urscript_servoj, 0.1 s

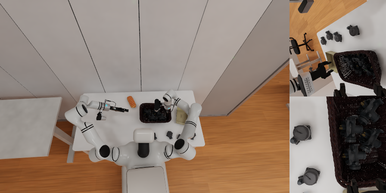R joints 65 75 -136 -71 80 84 -38, 392 -232 167, 6 -9 -99, 99 -11 7, 46. L joints -90 -52 42 -71 137 74 66, 361 128 312, 6 -81 -58, 34 56 -75, 61. Camera -190 -2 1444, 51 -3 -86, -5 -100 0
servoj([1.1397, 1.3094, -2.3764, -1.2469, 1.3914, 1.4579, -0.6700]) # right
rq_move(67) # right
servoj([-1.5760, -0.9049, 0.7335, -1.2342, 2.3913, 1.2908, 1.1539]) # left
rq_move(3) # left

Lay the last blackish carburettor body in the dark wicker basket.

servoj([1.1510, 1.2951, -2.3684, -1.2558, 1.4024, 1.4761, -0.6652]) # right
rq_move(66) # right
servoj([-1.5783, -0.8998, 0.7353, -1.2253, 2.3936, 1.2987, 1.1484]) # left
rq_move(0) # left
